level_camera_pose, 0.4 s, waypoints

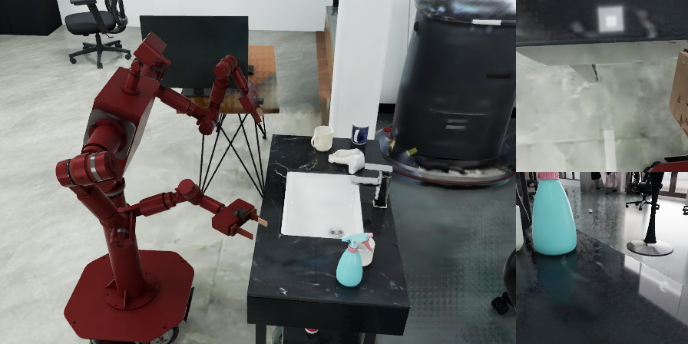R -2 1086 1250, 79 0 -62, -62 0 -79, 74. L 7 1050 1980, 44 89 -7, -16 1 -99, 57. Base. Camera 1193, 0 56 83, 100 0 0
R499771563579500438438500421074 L502763745544589493484501401057 B500500500

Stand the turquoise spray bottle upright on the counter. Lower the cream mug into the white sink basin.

R500771563579501439439499421074 L502763745544589494485501401056 B520499498
